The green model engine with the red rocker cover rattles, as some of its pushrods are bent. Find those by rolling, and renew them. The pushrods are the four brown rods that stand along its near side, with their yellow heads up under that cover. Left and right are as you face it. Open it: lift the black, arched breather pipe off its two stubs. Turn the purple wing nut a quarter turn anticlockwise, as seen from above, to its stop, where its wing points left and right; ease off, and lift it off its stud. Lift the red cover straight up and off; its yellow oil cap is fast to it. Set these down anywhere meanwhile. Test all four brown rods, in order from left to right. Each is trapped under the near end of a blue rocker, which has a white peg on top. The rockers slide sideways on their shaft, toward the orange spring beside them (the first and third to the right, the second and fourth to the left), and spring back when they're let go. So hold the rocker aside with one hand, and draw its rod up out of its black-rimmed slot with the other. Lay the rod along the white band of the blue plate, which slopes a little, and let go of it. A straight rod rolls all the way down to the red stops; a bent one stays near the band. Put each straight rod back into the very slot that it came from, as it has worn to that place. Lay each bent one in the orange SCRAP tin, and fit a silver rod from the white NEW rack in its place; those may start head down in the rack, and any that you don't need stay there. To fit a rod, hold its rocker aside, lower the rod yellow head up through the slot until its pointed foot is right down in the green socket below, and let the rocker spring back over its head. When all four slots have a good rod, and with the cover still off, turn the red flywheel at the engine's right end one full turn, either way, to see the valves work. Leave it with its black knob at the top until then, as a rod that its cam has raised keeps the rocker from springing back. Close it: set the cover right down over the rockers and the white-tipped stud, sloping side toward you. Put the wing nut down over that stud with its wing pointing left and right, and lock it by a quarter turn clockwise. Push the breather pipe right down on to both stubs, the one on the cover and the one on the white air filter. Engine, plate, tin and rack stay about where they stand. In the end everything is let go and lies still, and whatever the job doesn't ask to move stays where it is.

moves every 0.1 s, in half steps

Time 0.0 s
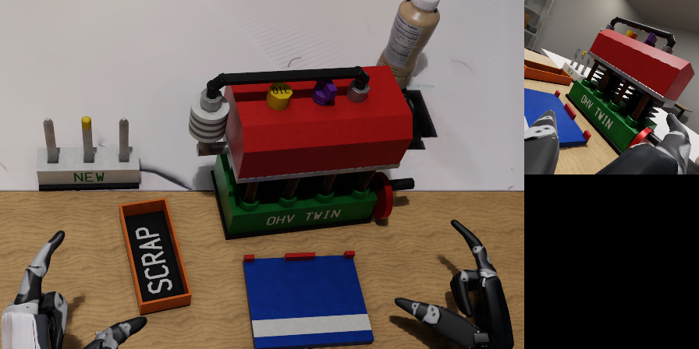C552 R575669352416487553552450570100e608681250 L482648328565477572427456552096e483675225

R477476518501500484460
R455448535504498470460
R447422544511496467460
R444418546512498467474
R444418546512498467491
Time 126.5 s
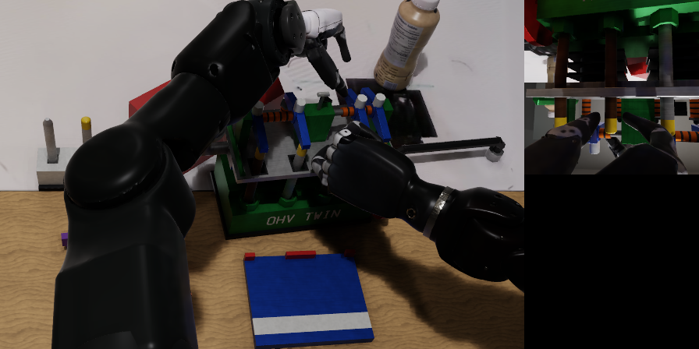C552 R546649381493545589400501492022e632634324 L550644404563578494512498599055e488614328

R500502504502500500476
R498500502502500500476
R500500500500500500492
R500500500500500500492
R500500500500500500492
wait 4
R500494498504500500492
R502488496506500500492
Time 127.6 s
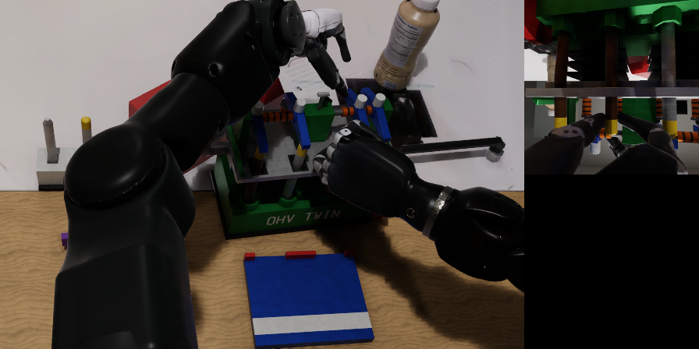C552 R546649381494544590400501492011e632634324 L550644404563578494512498599055e488614328

R502478496
R502470496504500500492
R502454498
R500446500
R500430502
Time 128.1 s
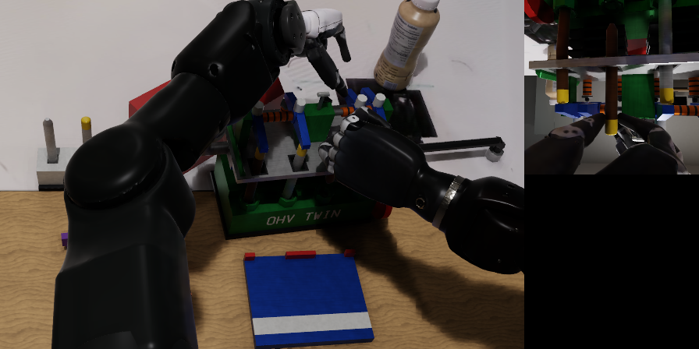C552 R546641380494543590400501492011e633629326 L550644404563578494512498599055e488614328

R500418502
R502412504502500500492
R502410504e504424522
R502442494495506512492e501456512
R503468484488512521492
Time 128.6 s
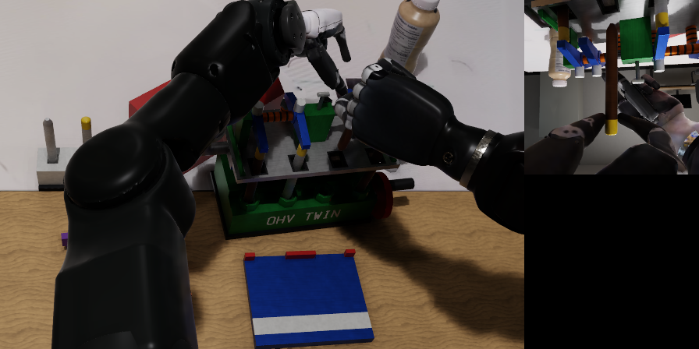C552 R547624380494545589400495496011e633618330 L550644404563578494512498599055e488614328

R504504474480514527492
R504518470476514526492
R505530466474514526492
R505534466476514526492
R503542466474514526492
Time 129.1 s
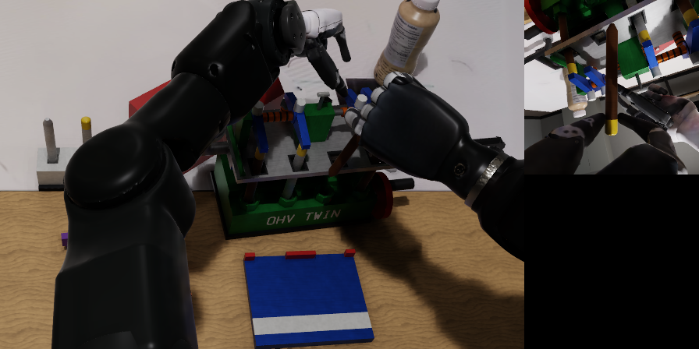C552 R550629374494560580405473513011e632628327 L550644404563578494512498599055e488614328

R504546468474514526492e482586467
R504550468474516528492e477598458
R503558464472516528492
R501562462472514528492
R503556464474516526492e469594437
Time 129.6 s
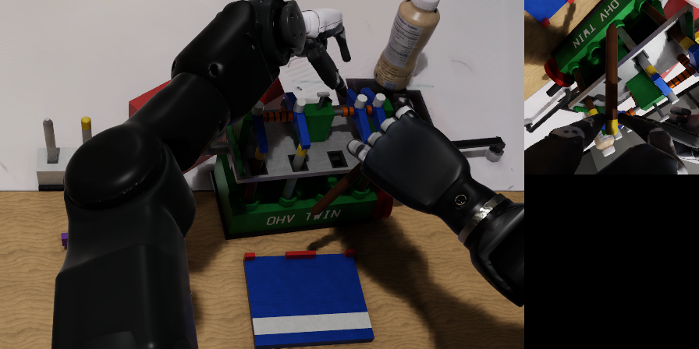C552 R552640368490573567416457534011e628646318 L550644404563578494512498599055e488614328

R505556464472516526492e461600429
R499562460470516528492
R503562460472516526492
R503558462472516526492e458578419
R505556462472518526492e449576410
